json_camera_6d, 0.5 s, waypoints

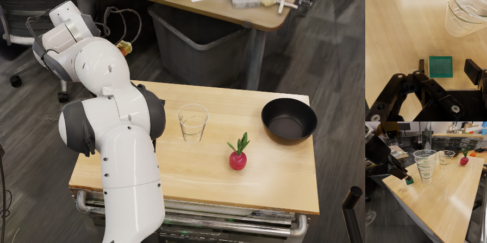R -199 -66 1362, 44 75 49, -50 66 -56, 65. Camera 1033, 0 -66 -75
{"arm": {"position": [-0.199, -0.066, 1.362], "rotation": [0.749, 0.000, -0.663, -0.499, 0.658, -0.564], "gripper": 0.065}}

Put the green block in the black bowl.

{"arm": {"position": [-0.199, -0.048, 1.386], "rotation": [0.747, 0.000, -0.664, -0.502, 0.655, -0.565], "gripper": 0.065}}
